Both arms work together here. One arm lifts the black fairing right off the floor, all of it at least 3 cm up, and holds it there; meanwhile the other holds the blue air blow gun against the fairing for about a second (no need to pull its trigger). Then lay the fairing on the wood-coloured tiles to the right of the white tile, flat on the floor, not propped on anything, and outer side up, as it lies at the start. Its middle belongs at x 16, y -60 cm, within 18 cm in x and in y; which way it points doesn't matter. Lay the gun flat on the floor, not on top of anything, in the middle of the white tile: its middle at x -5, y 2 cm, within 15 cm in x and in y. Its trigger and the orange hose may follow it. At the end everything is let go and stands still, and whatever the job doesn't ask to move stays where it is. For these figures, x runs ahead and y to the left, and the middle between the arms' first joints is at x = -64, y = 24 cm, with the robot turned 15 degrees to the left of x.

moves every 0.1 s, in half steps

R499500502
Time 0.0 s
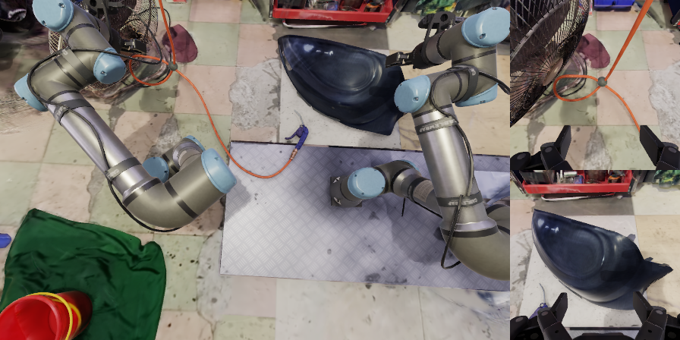C574 R627670392503589546600499495088 L394668404504587548600498495088

R499496506496506503500
R499494515491514504500
R498490526487522507500
R497488535483528507500
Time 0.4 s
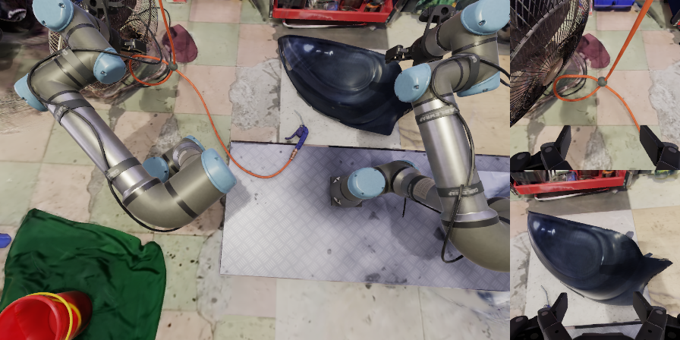C574 R626669395505591540599501486088 L394668404504587548600498495088

R496488541480534508500
R496488550477542508500
R495492556476548507500
R495496565474552506500
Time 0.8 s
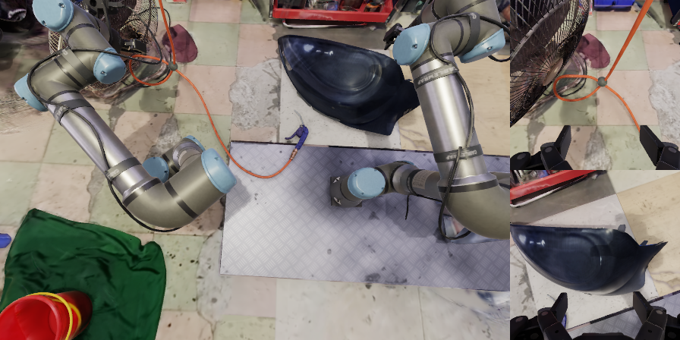C574 R626667403508596527593502464088 L394668404504587548600498495088

R495502570470556505500
R497508573470560502500
R498514576470564497500
R499524579469566495500
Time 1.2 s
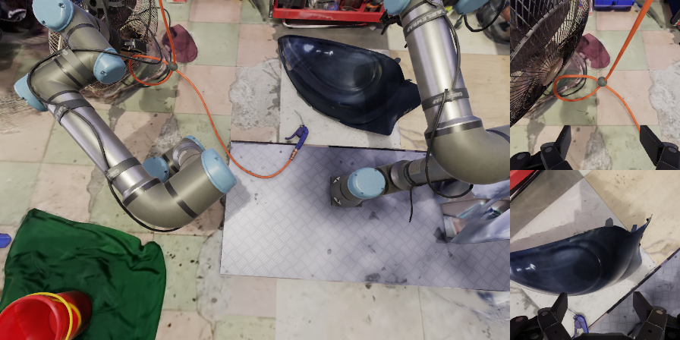C574 R625668417514599501570491429088 L394668404504587548600498495088

R499532579471568491500
R502542578470568488500
R503548574470568484500
R506556569469566481500
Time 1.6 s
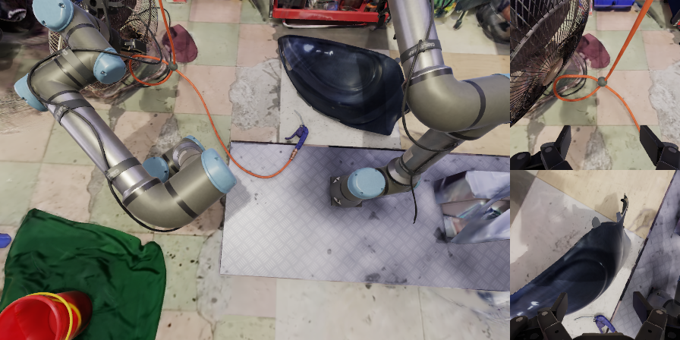C574 R625676431517595476533471410088 L394668404504587548600498495088

R506560565471564478500
R507566558472560476500
R507568551473556474500
R509570543476552473500
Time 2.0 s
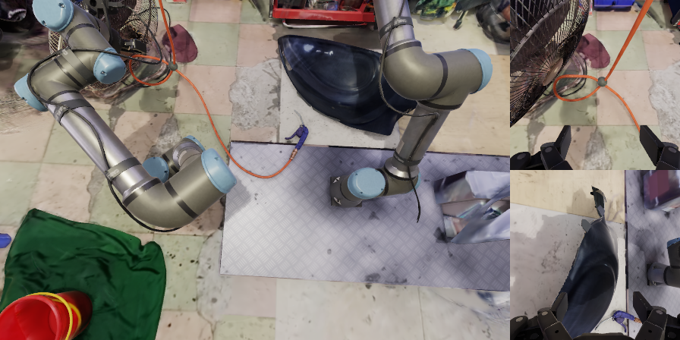C574 R626688441517586453493453412088 L394668404504587548600498495088

R510568537478546473500
R510564528480542474500
R508558523481536476500
R509552516484530478500
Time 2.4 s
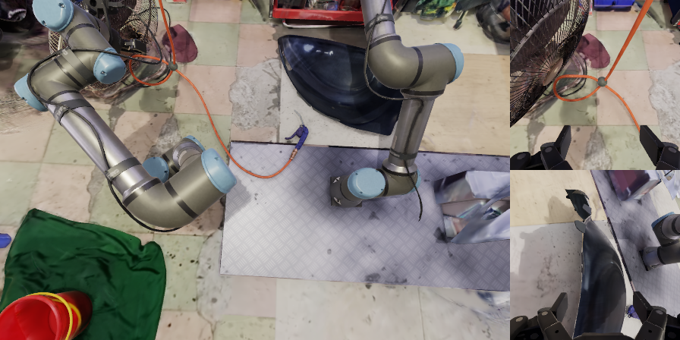C574 R628699447517577438463447424088 L394668404504587548600498495088

R509542514487524482500
R507532508491516486500
R503520506495510493500
R502510501497504496500
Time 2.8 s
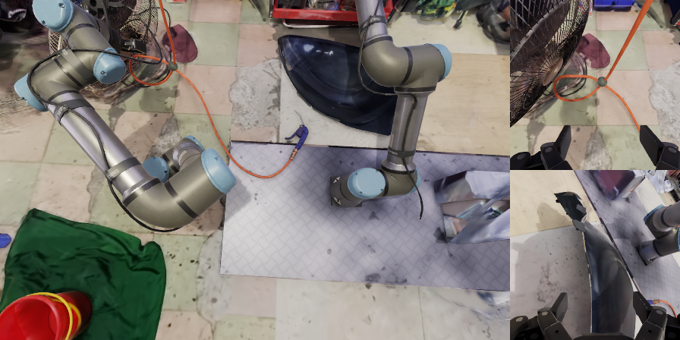C574 R629704448516572433452446431088 L394668404504587548600498495088

R502504501
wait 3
L504502502
L510504510498502499500
L521510520497504496500
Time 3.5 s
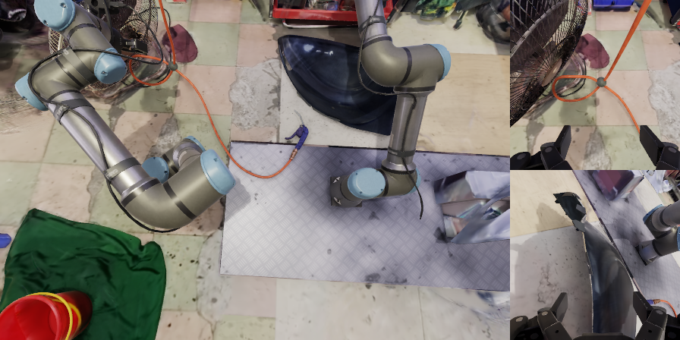C574 R629704448516572432451446431088 L396668405505588548600498494088

L535516532494506494500
L551522541492506494500
L568530550489508494500
L585538557489510494500
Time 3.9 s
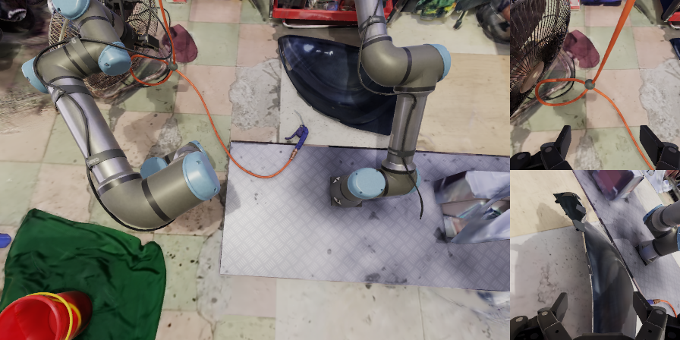C574 R629704448516572432451446431088 L406673413510590543599494490088

L606544561487512495500
L629552560487512495500
L652562556486514497500
L672572547486514497500
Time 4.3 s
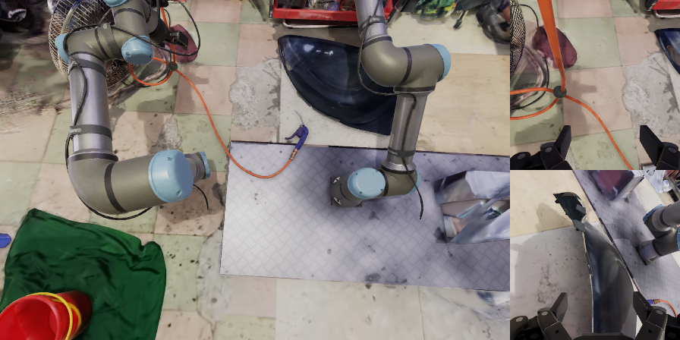C574 R629704448516572432451446431088 L430683423516593534598490483088

L692580535484514500500
L711588517486514501500
L726596496488516505500
L736604469490516506500
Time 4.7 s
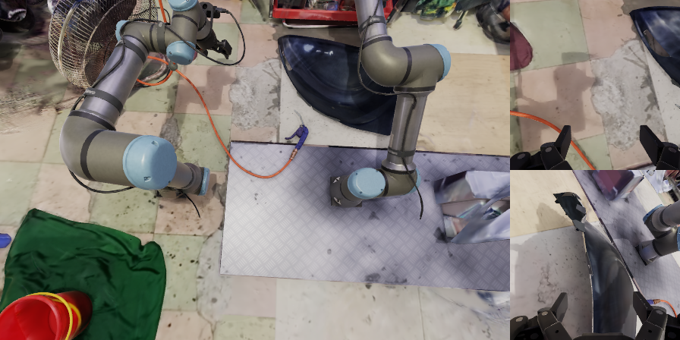C574 R629704448516572432451446431088 L469699425517595524596489474088

L741610443489514508500
L740614415492514507500
L733616391494514508500
L718618367498514508500
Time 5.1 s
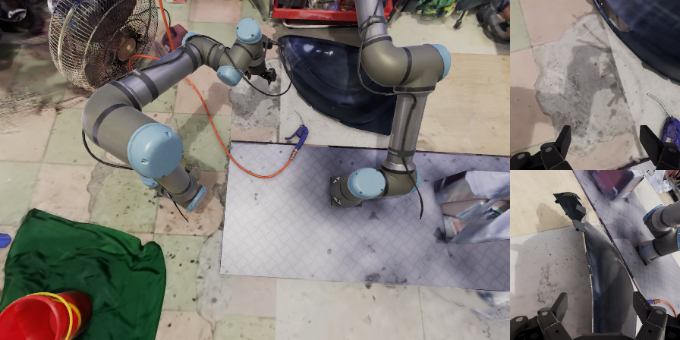C574 R629704448516572432451446431088 L512720409515597518594492466088

L700616350498514508500
L678614336500512509500
L655608333501512507500
L630600333502510505500
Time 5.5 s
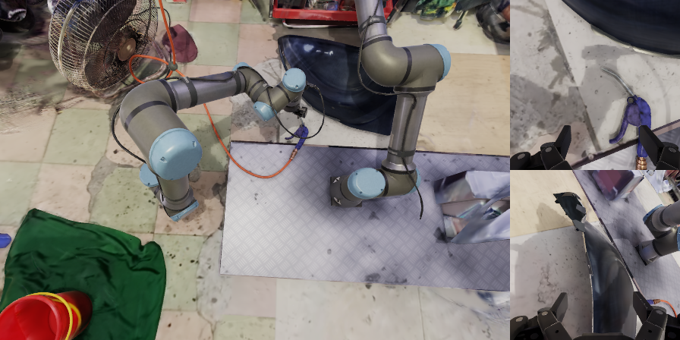C574 R629704448516572432451446431088 L544740380511598517591497459088

L605590345503510504500
L581576360503508504500
L559564384503506504500
L542546413503504504500
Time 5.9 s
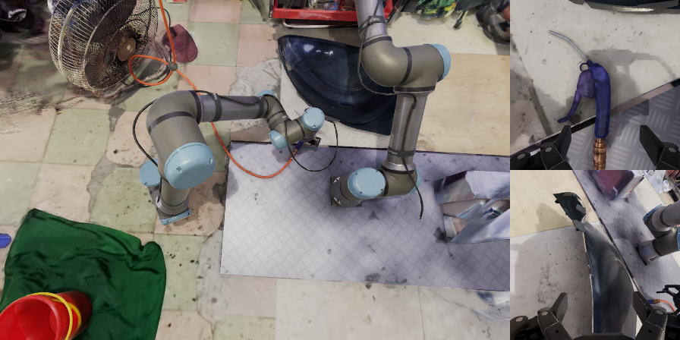C574 R629704448516572432451446431088 L558754355510598518589499454088

L523528449
L511512479
L502504496
hold
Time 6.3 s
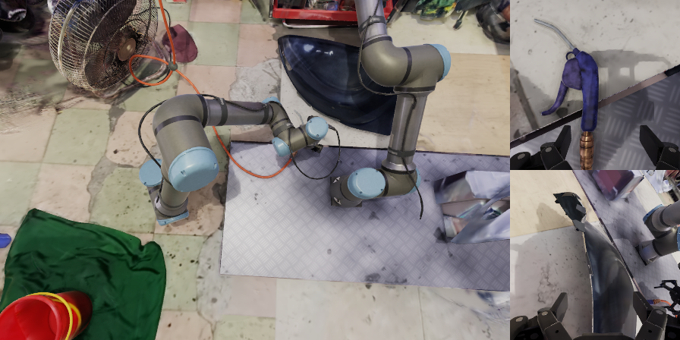C574 R629704448516572432451446431088 L560756351509598518589500454088

hold
hold
R495508493495502504500 L494504506500502500467
R490514488490504506500 L489508512500502500467
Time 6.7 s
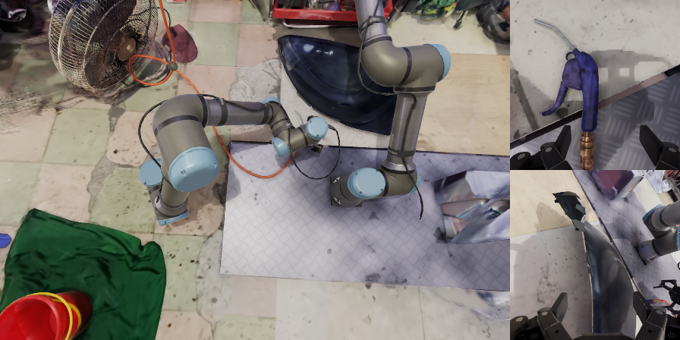C574 R629705447515571431451445432088 L560756351509598518588501453079

R488516484489504508500 L486508513500504500467
R489516487490502506500 L490506510499502497484
R491514486490502506500 L492506507
R491514486490502506500 L494508508
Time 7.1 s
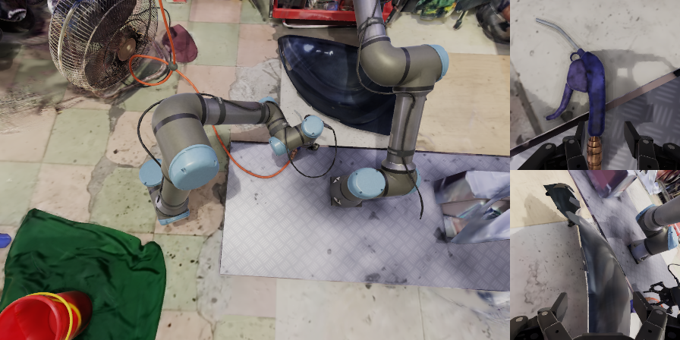C574 R627708445511567426453438437088 L558758353510598518588500452054

R492514489490504506500 L494508508
R491512491493502505500 L494508508
R493510492494502503500 L493510505
R494510490494502503500 L495510504
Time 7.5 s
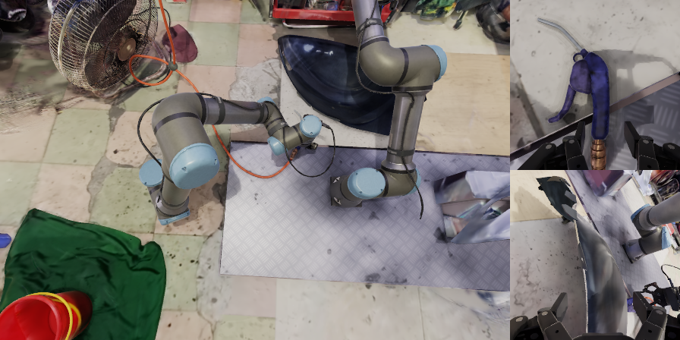C574 R626710443508563423453434441088 L557759354511598518588499452054

R493508492494502503500 L495510504500502500500
R495508493494502503500 L495508504
R495508493 L496506503
R496506495496500503500 L496506503
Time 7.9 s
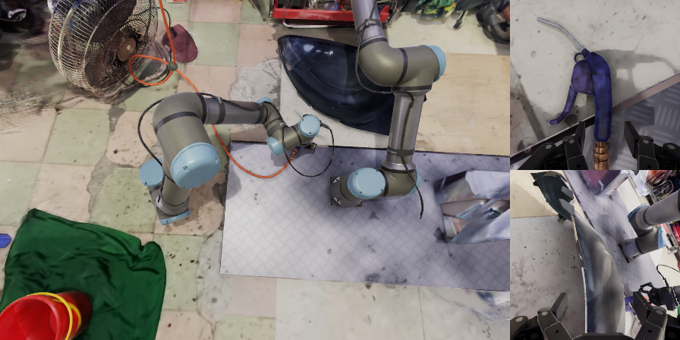C574 R625711442506561421454432444088 L556761355511598518587499451054

R496506495496500503500 L497506501
R496500495 L497508501
R496504495496502503500 L500508500
R496504495 L500508500
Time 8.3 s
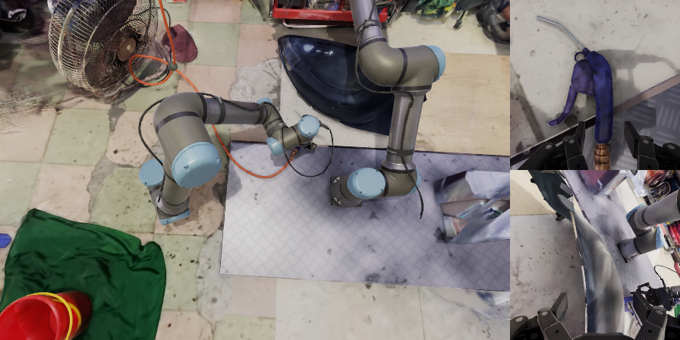C574 R624712441505559420454430445088 L556762355511598518587499451054

R497500496 L500506500
R497504496497500501500 L500506500
R497502496496500503500 L498506499
R496500495 L498506499
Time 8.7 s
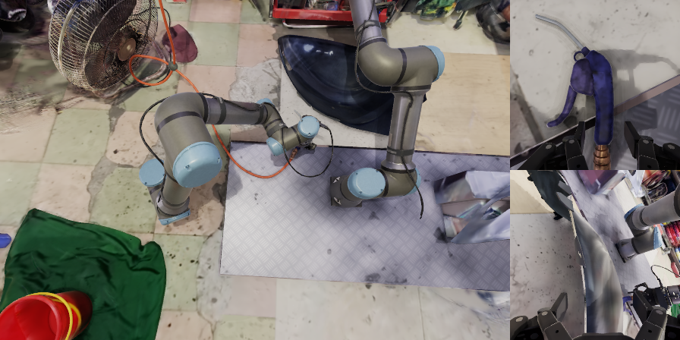C574 R624713441504558419455428447088 L556762355511598518587499451054

R497504496498502504500 L497506501
R497504496 L499506502
R497500496499502502500 L500506500
R496502495497500501500 L500506500
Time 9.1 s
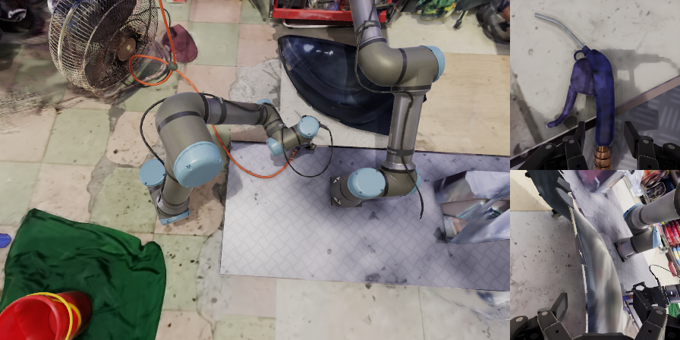C574 R623714440503557418455427448088 L556763355511598518587499451054

R496500495 L500506500
R497500496
hold
hold
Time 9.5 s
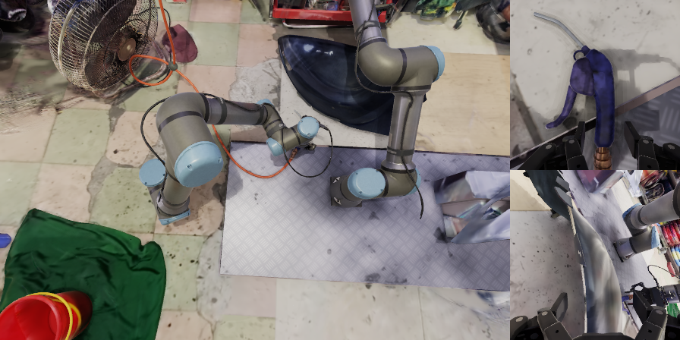C574 R623714440503556417455427449088 L556764355511598518587499451054

hold
R498500499499500502460
R498500499499500502460
R500500500500500500460
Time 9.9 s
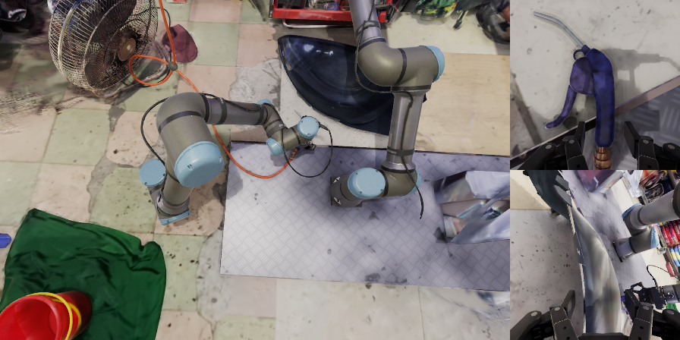C574 R623714440502556417456426449062 L556764355511598518587499451054

R501500503500500500460
R502500501500500500460
R500500500500500500460
R500502500500500500470
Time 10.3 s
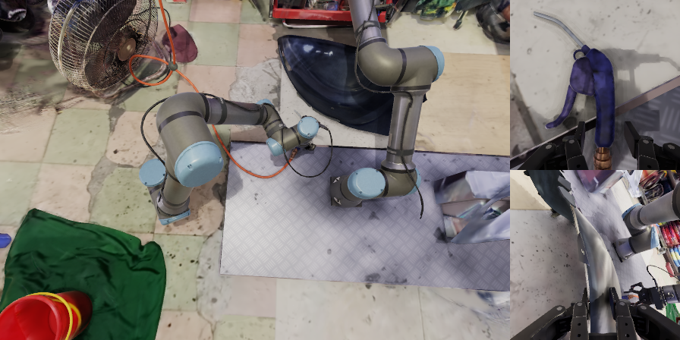C574 R623714440503556417456426449030 L556764355511598518587499451054

R500500500500500500471
R500498500500500500471
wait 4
R495496497
R490492493497498501490
R478480482496492503490
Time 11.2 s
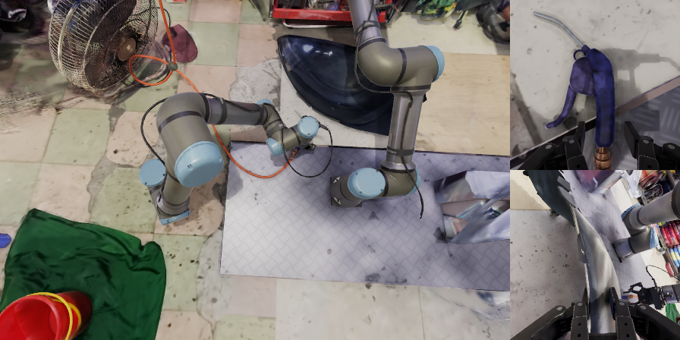C574 R622713439503555417456426449029 L556764355511598518587499451054

R468468474493488505490
R456456463491484504490
R452452458488482505474
R448446454490480506476
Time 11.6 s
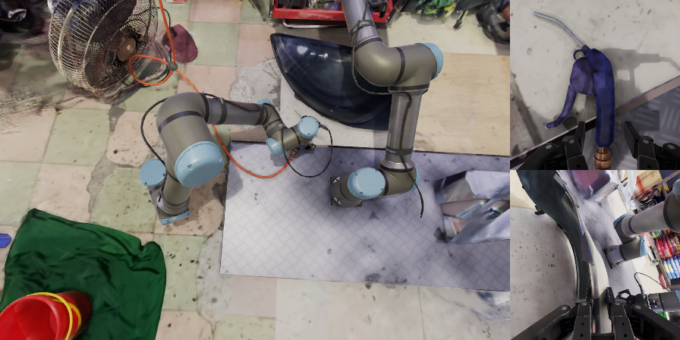C574 R614706433510550414464422450019 L556764355511598518587499451054

R451446456490482506480
R459440458493482505483
R467434460494482503487
R482424461496480503491
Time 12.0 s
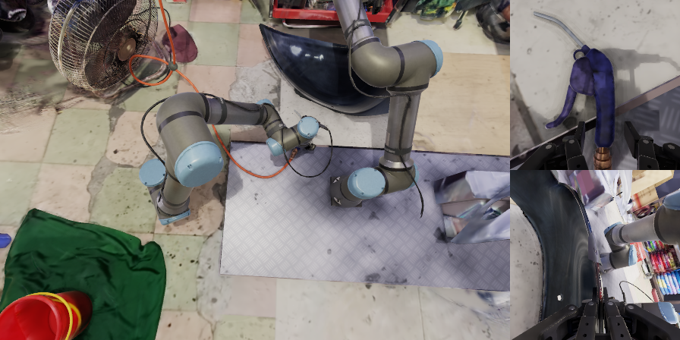C574 R607695425519547414472418450007 L556764355511598518587499451054

R491416461497482501493
R498410461500482500494
R497410462503482499494
R498418465503484499494
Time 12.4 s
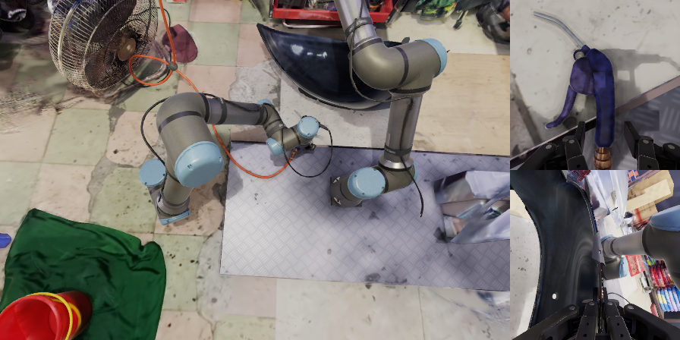C574 R606680419528547416477418447006 L556764355511598518587499451054

R498428470502486501495
R500448479502490501495
R501464485502492501495
R500482491
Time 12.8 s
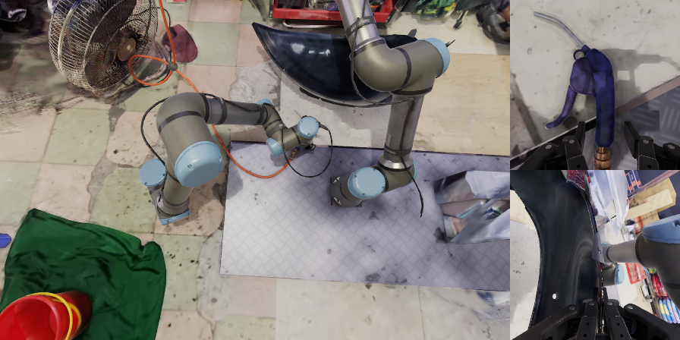C574 R606671416533548419481419445006 L556764355511598518587499451054

R501490494
R499496497
R501496498
R501496498
hold
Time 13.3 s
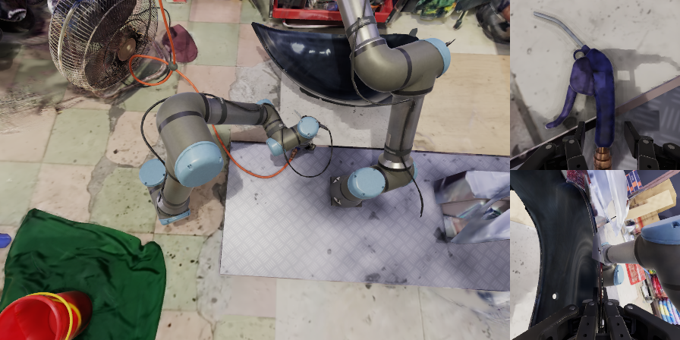C574 R606671415534548419481419445006 L556764355511598518587499451054

hold
hold
L500500500500500500460
L500500500500500500460
L500500500500500500460
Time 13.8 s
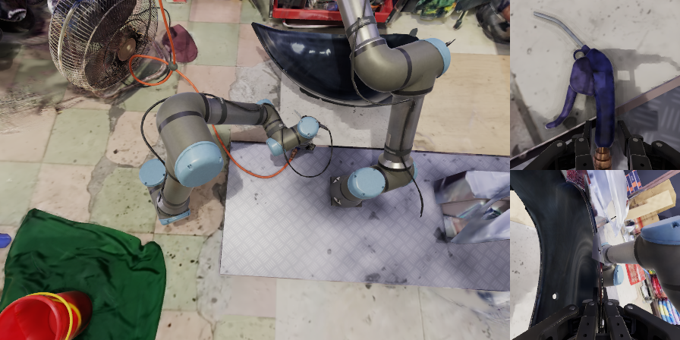C574 R606671415534548419481419445006 L556764355511598518587499451033

L500500500500500500463
L500500500500500500472
L500500500500500500472
L500500500500500500472
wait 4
L500490500
L500482500
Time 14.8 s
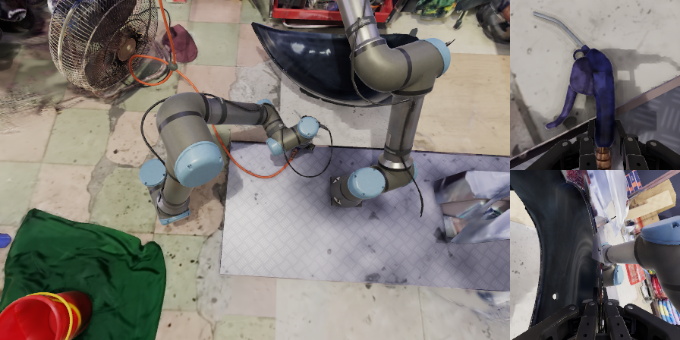C574 R606670415534548419481419445006 L556764355511598518587499451028

L497460496500508500490
L498442495500514500490
L494424490500526500490
L491418486500532500490
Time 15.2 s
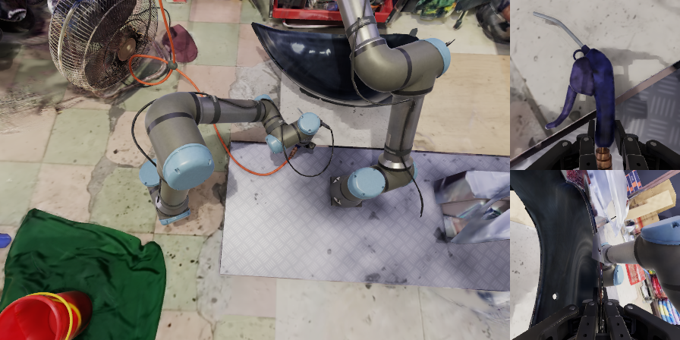C574 R606670415534548419481419445005 L555754353511598516582500442028

L486414484501540498490
L484418480501542498490
L486416484501542498490
L489412487500542500490
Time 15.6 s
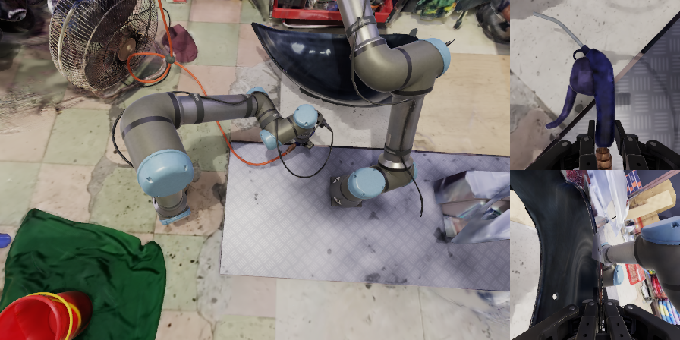C574 R606670415534548419481419445005 L552740350516598513564500423028

L493402496502542501490
L496396500503542499490
L499400506501536498490
L500410509501532498490
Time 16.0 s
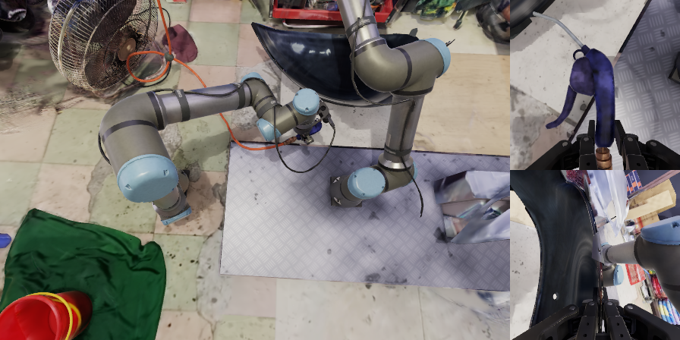C574 R606670415534548419481419445005 L551724350518598509545500411028

L502434510500522500490
L502452505501516498490
L501476503500506500490
L502486501
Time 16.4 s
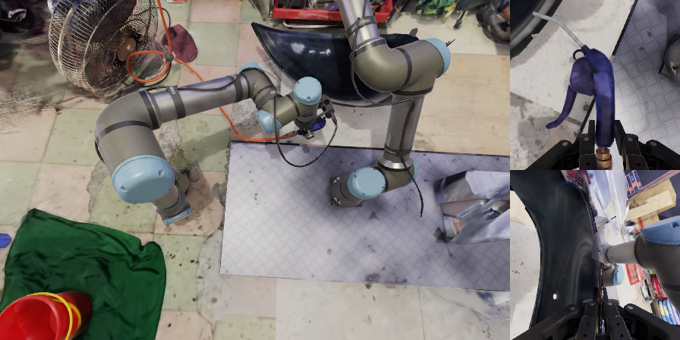C574 R606670415534548419481419445005 L551715351519598507535500406028

L502494501
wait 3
L504498505
L506498510
L505500512
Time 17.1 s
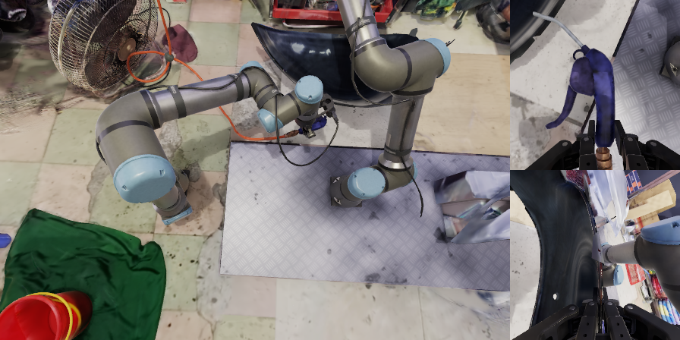C574 R606670415534548419481419445005 L552715352519598508535501406028

L503502511
L503502511
L505500512
L505500512
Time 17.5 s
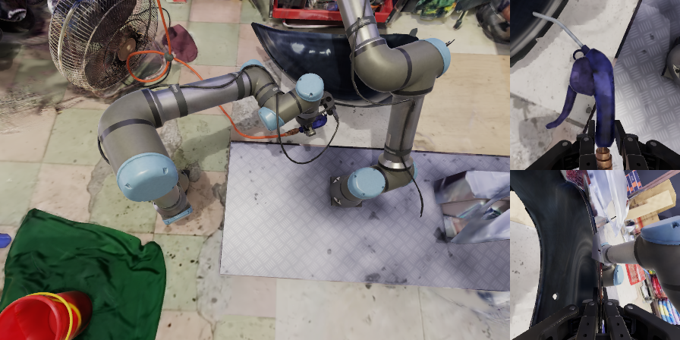C574 R606670415534548419481419445005 L553715354519598508535501406028

L504500509
L504502509
L503500506
L503502506
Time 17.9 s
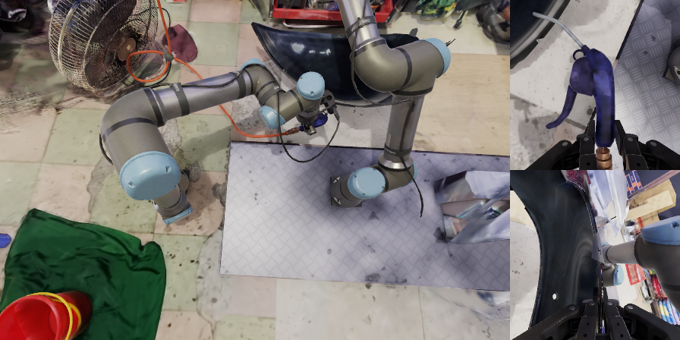C574 R606670415534548419481419445005 L553715355519598508535501406028

L503500506
L502500508
L502500508
L502500508
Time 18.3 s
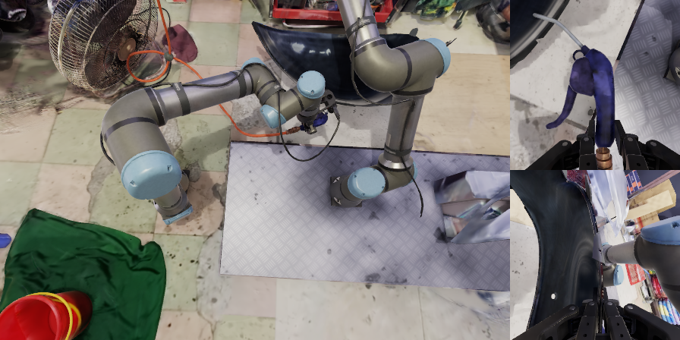C574 R606670415534548419481419445005 L554715356519598507535501406028

L503500506
L503500506
L503500506
L502500508
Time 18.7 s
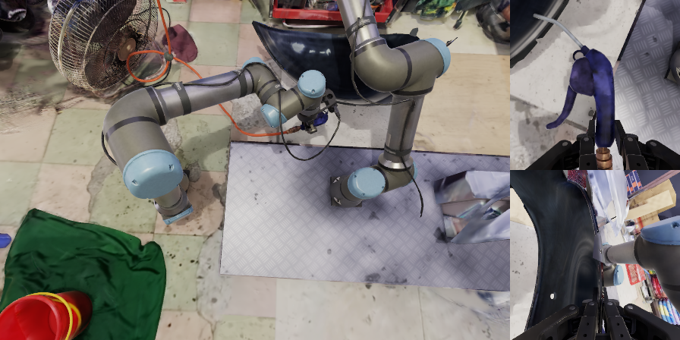C574 R606670415534548419481419445006 L554715357519598507535500406028

L502500508
L502500508
L502498505
L502498505
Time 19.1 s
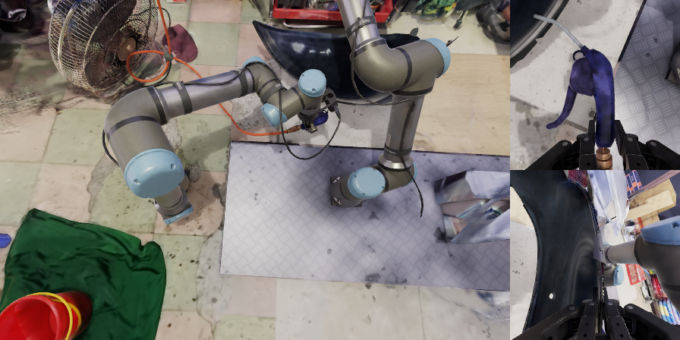C574 R606670415534548419481419445006 L554716358519598507535500406028

L500498504
L500498504
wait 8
L495488488
L489478474
L485468460
L483468459
